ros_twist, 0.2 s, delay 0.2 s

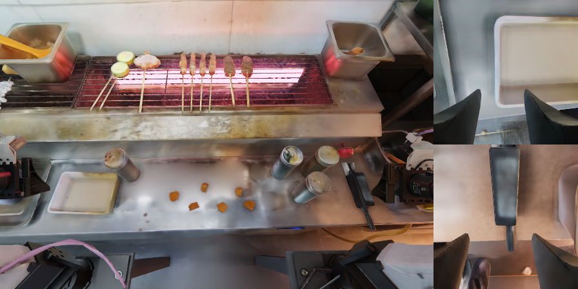R 189 -495 131, 47 -1 -88, -1 -100 0, 65. L 214 501 116, 45 -14 -88, -3 -99 14, 45. Camera 42 -5 699, 47 -2 -88, -1 -100 1

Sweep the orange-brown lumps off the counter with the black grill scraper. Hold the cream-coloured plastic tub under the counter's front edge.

right_twist: {linear: {x: 0.004, y: 0.002, z: -0.039}, angular: {x: 0.00, y: 0.00, z: 0.00}}
right_gripper: {position: 0.064}
left_twist: {linear: {x: 0.000, y: 0.001, z: -0.026}, angular: {x: 0.00, y: 0.01, z: 0.00}}
left_gripper: {position: 0.044}
